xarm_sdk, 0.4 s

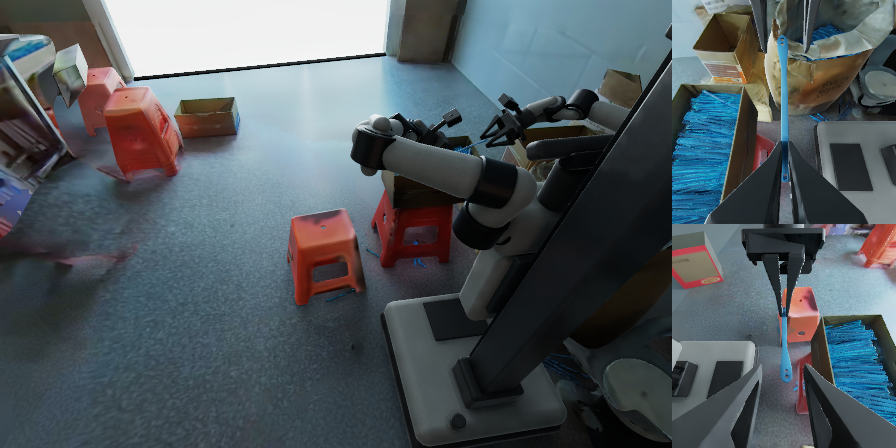R 381 -64 730, -2 82 -58, 100 2 -1, 39. L 378 42 694, 3 -82 -57, -100 -3 0, 6. Camera -487 498 1375, 67 -8 -74, -12 -99 0
right.set_servo_cartesian([380.5, -63.9, 730.0, -179.2, -54.8, 90.5])
right.set_gripper_position(372)
left.set_servo_cartesian([378.4, 42.3, 694.0, 179.7, -55.1, -87.8])
left.set_gripper_position(55)

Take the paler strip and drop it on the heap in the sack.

right.set_servo_cartesian([379.0, -51.8, 725.1, -178.8, -55.2, 90.6])
right.set_gripper_position(373)
left.set_servo_cartesian([378.9, 42.7, 695.4, 179.7, -55.3, -88.2])
left.set_gripper_position(0)
